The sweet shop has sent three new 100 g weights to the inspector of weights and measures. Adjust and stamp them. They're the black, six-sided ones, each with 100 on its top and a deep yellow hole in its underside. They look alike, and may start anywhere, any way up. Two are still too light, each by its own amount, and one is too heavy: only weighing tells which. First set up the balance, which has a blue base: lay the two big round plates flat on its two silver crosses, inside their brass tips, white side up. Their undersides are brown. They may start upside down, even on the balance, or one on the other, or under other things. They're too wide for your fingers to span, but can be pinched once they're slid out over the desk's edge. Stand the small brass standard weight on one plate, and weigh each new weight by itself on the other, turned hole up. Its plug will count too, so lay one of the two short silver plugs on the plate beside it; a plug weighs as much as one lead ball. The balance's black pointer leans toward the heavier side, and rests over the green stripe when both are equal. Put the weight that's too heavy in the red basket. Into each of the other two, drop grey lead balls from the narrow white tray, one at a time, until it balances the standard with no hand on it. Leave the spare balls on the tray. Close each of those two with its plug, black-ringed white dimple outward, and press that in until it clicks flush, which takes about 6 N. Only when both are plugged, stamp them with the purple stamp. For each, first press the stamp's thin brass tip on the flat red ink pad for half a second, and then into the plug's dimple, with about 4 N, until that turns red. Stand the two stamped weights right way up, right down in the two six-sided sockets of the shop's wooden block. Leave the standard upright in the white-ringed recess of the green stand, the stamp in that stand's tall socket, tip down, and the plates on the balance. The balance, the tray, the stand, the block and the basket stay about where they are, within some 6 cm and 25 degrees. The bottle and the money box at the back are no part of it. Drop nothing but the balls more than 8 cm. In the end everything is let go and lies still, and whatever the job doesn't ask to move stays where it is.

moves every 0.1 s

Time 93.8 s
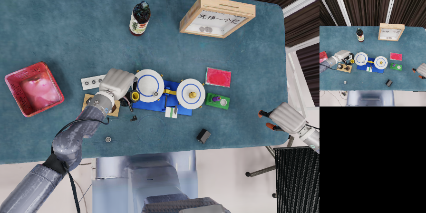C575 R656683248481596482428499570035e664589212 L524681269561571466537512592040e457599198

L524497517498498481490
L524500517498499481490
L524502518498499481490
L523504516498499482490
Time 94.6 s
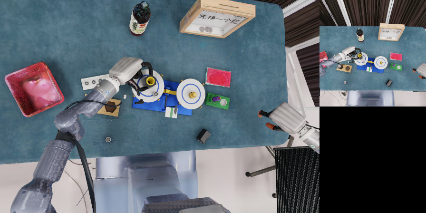C575 R656683248481596482428499570035e664589212 L538685282586539467536499593040e467622203

L503510499
L501506498500500500514
L500503499
hold
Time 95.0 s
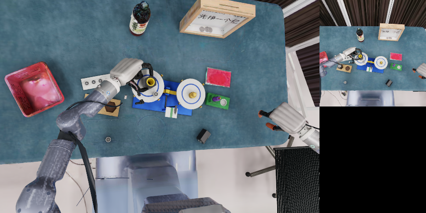C575 R656683248481596482428499570035e664589212 L539686282586539467536499593043e469624203

L500501499500500500495
L500501500500500500494
hold
hold
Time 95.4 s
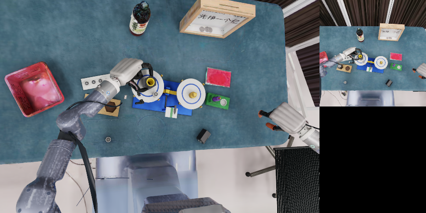C575 R656683248481596482428499570035e664589212 L539687282586539467536499593043e469624203

hold
hold
L499500499500500500513
L499499499500500500513
L494489502500500500506
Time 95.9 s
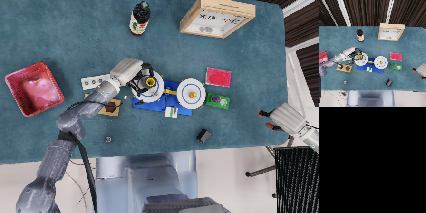C575 R656683248481596482428499570035e664589212 L538686282586538467536499593047e468624203

L489478504
L492485503
L498496501
hold
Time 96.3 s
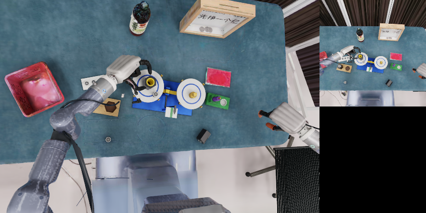C575 R656683248481596482428499570035e664589212 L536681283586539467536499593047e466620203

hold
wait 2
L492503500501500504500
L485505501502499507500
L478511503504497512496
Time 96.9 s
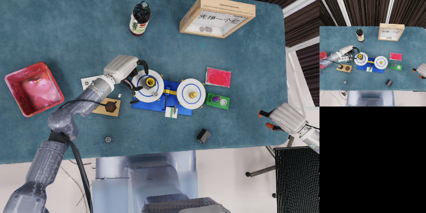C575 R656683248481596482428499570035e664589212 L532683283583546469536500593047e465618202

L474515505505496515500
L474519508505496516489
L476524509506496516490
L487515505503498509500
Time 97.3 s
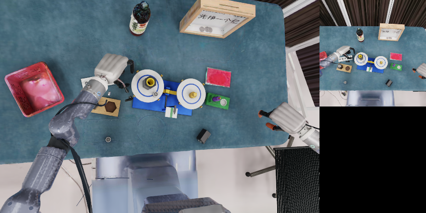C575 R656683248481596482428499570035e664589212 L522691285572565476531501595038e463620199

L489517504502498508493
L483524506504497512492
L484523505503497510500
L486522505503497509500
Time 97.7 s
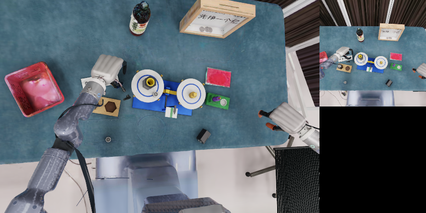C575 R656683248481596482428499570035e664589212 L516700287562576481528501596031e464624198

L488521505504498508500
L489520503502498507500
L491516503502498506500
L493511503502498504500
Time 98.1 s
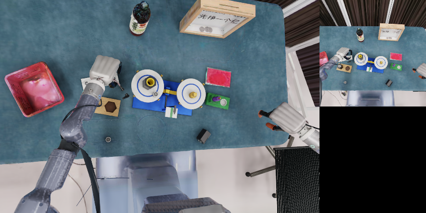C575 R656683248481596482428499570035e664589212 L513707288554583485526500596031e467631196

L494509502501498503500
L494508502501499503500
L496507501
L496506501501499502500
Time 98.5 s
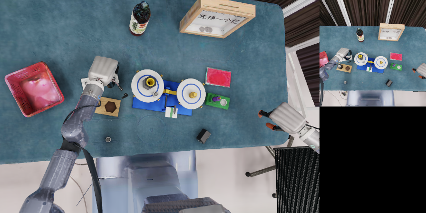C575 R656683248481596482428499570035e664589212 L510711288551585486525500597031e468634195

L496506501
L496506501501499502500
L496505501
L498503501
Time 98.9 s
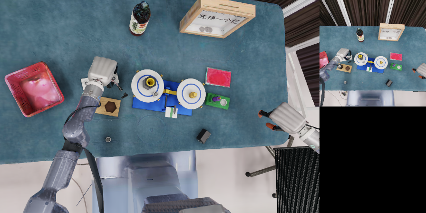C575 R656683248481596482428499570035e664589212 L509713289549586488525500597031e470636194

hold
hold
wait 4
L501507500
L502512500500500501500
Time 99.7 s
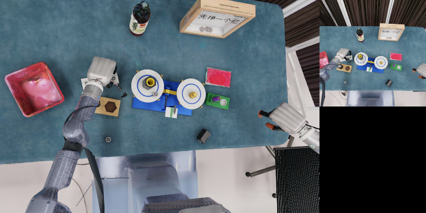C575 R656683248481596482428499570035e664589212 L509715289548587488524500597031e471637194

L503509499
L504503500500500500485
L502503500500500500485
L501502500500500500483
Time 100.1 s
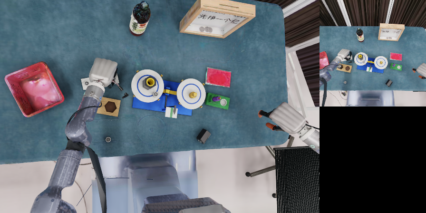C575 R656683248481596482428499570035e664589212 L510717289548587488524500597013e472639194

L500500500500500500488
L500500500500500500492
L500500500500500500492
L500500500500500500492
L500490500
L500480500
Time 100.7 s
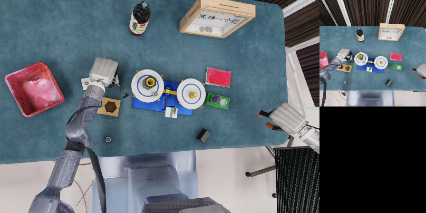C575 R656683248481596482428499570035e664589212 L510714289549587488524500597013e471638194

L499486500
L498497500
hold
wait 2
L505491498500503500492
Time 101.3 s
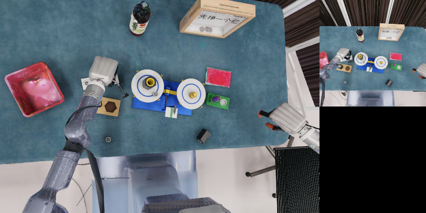C575 R656683248481596482428499570035e664589212 L510711289548587487525500597013e469634195

L510481496500506500492
L517467495500510500492
L521459494500513501492
L523455493500515501492
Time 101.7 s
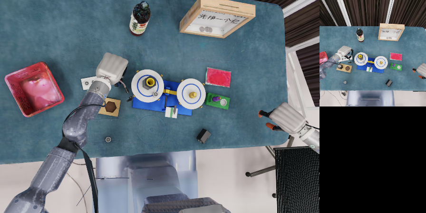C575 R656683248481596482428499570035e664589212 L518697287546586480539500592013e464620200

L525455491500515500492
L527457491501516501492
L531460490501517501492
L533472490500516500492
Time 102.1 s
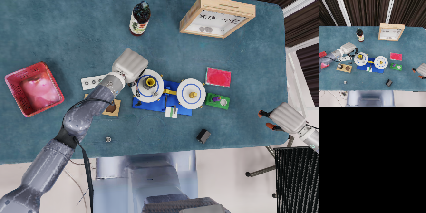C575 R656683248481596482428499570035e664589212 L530681283540587471559500581013e464604206

L531483491500514500492
L521491494500509501492
L514501497500506501492
L512510498500505500492
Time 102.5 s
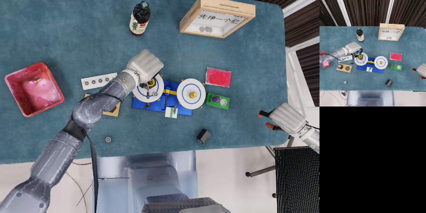C575 R656683248481596482428499570035e664589212 L539678282536587466568500573013e468601210

L508512497
L503510499
L500505501500500500514
L500502500500500500506
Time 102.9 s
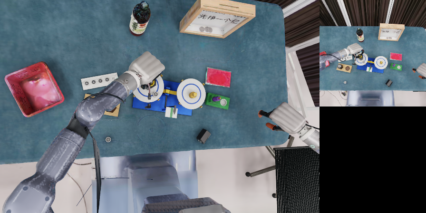C575 R656683248481596482428499570035e664589212 L540681281536587465570501572013e469604211

hold
hold
hold
hold
L500499500500500500511
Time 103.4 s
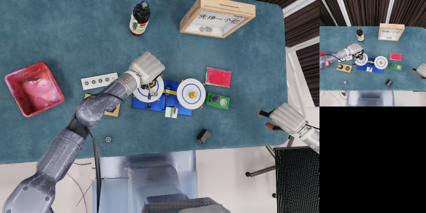C575 R656683248481596482428499570035e664589212 L540682281536587465570501572014e469604211

L500498501500500500511
L498486502500500500507
L496475504
L497483503
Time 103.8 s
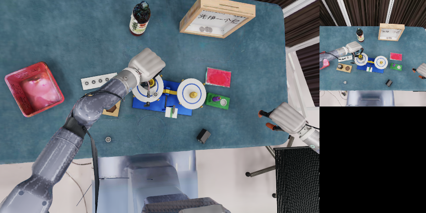C575 R656683248481596482428499570035e664589212 L539676282536587465569500572019e469600211

L500496500
L501501498
hold
hold
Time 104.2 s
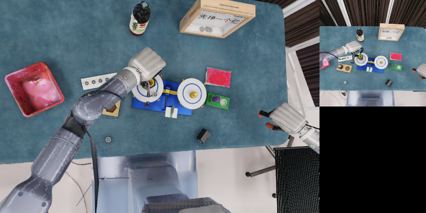C575 R656683248481596482428499570035e664589212 L539675282536587465570500572019e469599211

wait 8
L500502499501497501507
L500505499502494502507
L499508501503490504518
L498509502504488504516
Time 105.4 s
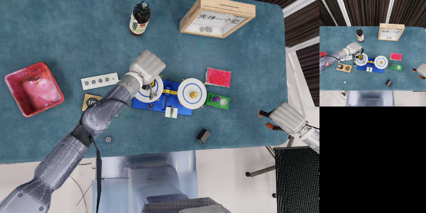C575 R656683248481596482428499570036e664589212 L539678282536589471562501579032e468599210

L498506501503492503509
L498506501502494503514
L498506501502493503513
L500507499502492503508
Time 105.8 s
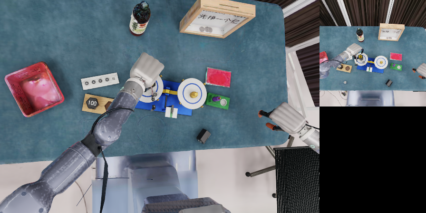C575 R656683248481596482428499570036e664589212 L539680282535591477553501585045e468601210

L499505500502494502500
L499505500502495502505
L499506500502494502505
L500503500501496501500
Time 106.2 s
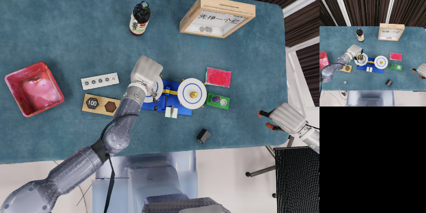C575 R656683248481596482428499570036e664589212 L539683281534592482546501589047e469604210

hold
hold
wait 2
L501506500
L502513500
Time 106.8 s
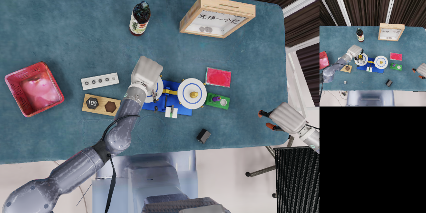C575 R656683248481596482428499570036e664589212 L539684281534592482546500589047e469606210

L501516500500501500500
L501516500
L501510499500501500489
L501504499500500500489
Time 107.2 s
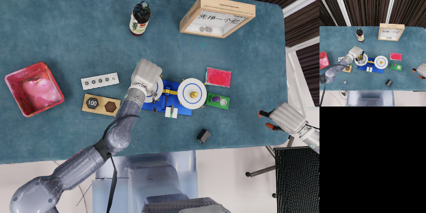C575 R656683248481596482428499570036e664589212 L540689281534592481547501588044e470610210

L500501501501500500460
L500500501500500500461
L500500501500500500465
L499500501500500500465
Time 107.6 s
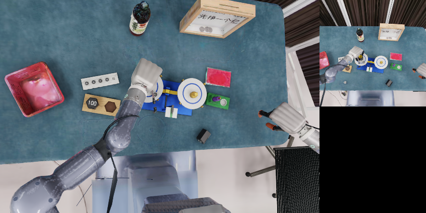C575 R656683248481596482428499570036e664589212 L540689281534592482547500588040e470610210

L499500501500500500465
L499484500
L500467500
L501475501
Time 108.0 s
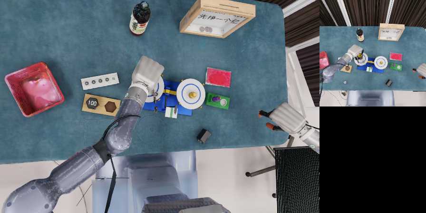C575 R656683248481596482428499570036e664589212 L540682281534592482547500588040e469604211

L500493501
hold
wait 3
L497498490
L493495481
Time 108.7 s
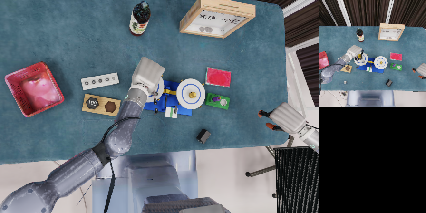C575 R656683248481596482428499570036e664589212 L539681278534592481547501588040e468602210

L492496472
L493498469
L496499471
L497504472
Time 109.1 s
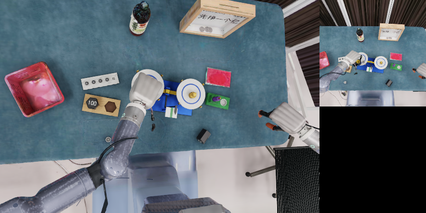C575 R656683248481596482428499570036e664589212 L538680266534592482547500588040e462603204

L499510469
L501512468500501500490
L502515470
L502519471
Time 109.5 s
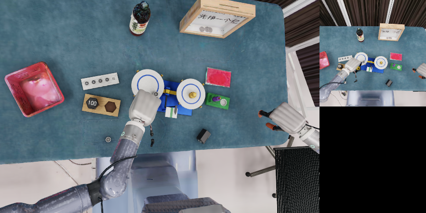C575 R656683248481596482428499570036e664589212 L538686253533593482548500588040e460610199

L503520472
L504521474
L504524474
L505523475
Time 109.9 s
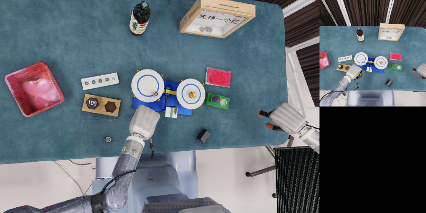C575 R656683248481596482428499570036e664589212 L540695242533592481548500588040e460622193

L507524478
L510526480501501500490
L509521483
L507518489
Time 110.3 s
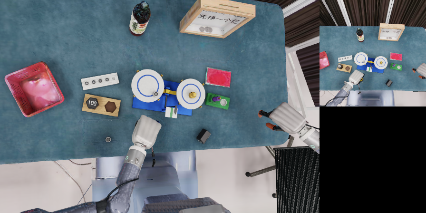C575 R656683248481596482428499570036e664589212 L544705235533593482549500587040e462632187

L506518494
L504513496
L502508498
L501507500
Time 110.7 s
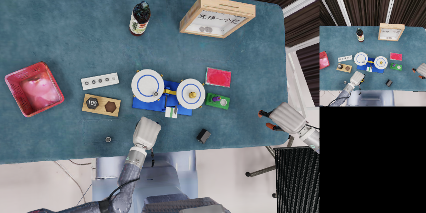C575 R656683248481596482428499570036e664589212 L545710234533593482549500587040e464636185

L501505500500500501514
L501501499500500500505
hold
hold
